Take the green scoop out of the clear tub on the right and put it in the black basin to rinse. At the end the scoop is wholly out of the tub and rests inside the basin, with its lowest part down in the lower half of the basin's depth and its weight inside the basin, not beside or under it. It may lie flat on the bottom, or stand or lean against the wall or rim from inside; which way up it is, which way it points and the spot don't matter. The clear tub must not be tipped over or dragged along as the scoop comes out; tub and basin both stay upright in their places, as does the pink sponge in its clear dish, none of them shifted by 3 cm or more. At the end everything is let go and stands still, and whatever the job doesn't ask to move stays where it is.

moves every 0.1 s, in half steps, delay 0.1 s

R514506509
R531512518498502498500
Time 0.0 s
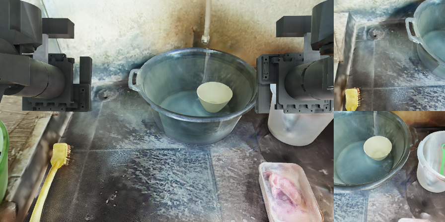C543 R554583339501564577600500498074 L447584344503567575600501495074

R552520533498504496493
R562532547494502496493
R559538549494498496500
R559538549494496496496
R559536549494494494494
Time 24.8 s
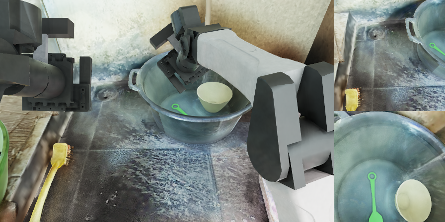C543 R516605393492569572579460547072 L447584344503567575600501495074

hold
hold
hold
hold
hold
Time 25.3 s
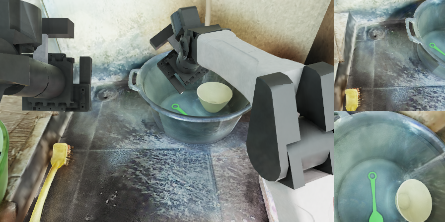C543 R516605393492569572579460547072 L447584344503567575600501495074

done
